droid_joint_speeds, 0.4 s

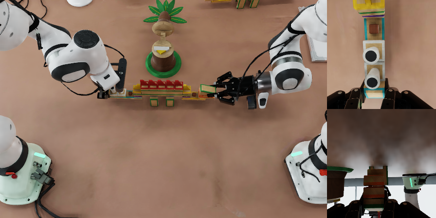R joints 13 22 12 -157 115 112 0, 258 -168 78, 0 95 -30, -100 1 1, 32. L joints -6 7 -38 -155 22 159 29, 269 240 55, 0 3 -100, -100 6 0, 32. Camera -236 -6 1048, 40 2 -92, 0 -100 -2

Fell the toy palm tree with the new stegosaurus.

[0.12, -0.23, 0.05, -0.04, 0.09, 0.30, 0.19, 1.00, -0.01, 0.00, 0.00, 0.00, -0.01, 0.00, -0.01, 1.00]
